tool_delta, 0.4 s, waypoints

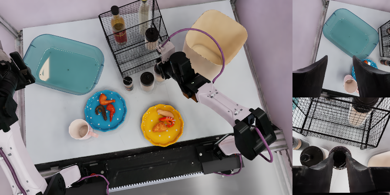R 57 900 387, -51 53 68, 80 0 60, 24. L -405 661 261, -28 58 76, 94 0 34, 54. Camera 1046, -1 97 26, 100 1 0

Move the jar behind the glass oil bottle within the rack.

R579500430500505500476 L500500500500500500501
